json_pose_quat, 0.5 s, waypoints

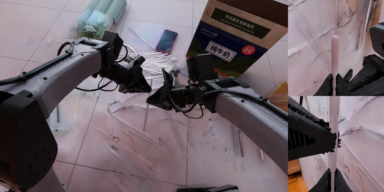R 311 -38 124, 14 80 -58, -12 -57 -81, 6. L 355 -33 125, -17 -80 -58, -9 -57 81, 6. Camera 119 -1 570, 43 -3 -90, -3 -100 2
{"right": {"position": [0.311, -0.038, 0.124], "rotation": [0.456, -0.885, 0.087, -0.034], "gripper": 0.006}, "left": {"position": [0.355, -0.033, 0.125], "rotation": [0.456, 0.885, -0.077, -0.053], "gripper": 0.006}}

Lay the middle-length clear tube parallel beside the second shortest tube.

{"right": {"position": [0.303, -0.069, 0.124], "rotation": [0.453, -0.887, 0.084, -0.033], "gripper": 0.001}, "left": {"position": [0.358, -0.003, 0.141], "rotation": [0.448, 0.889, -0.077, -0.055], "gripper": 0.029}}
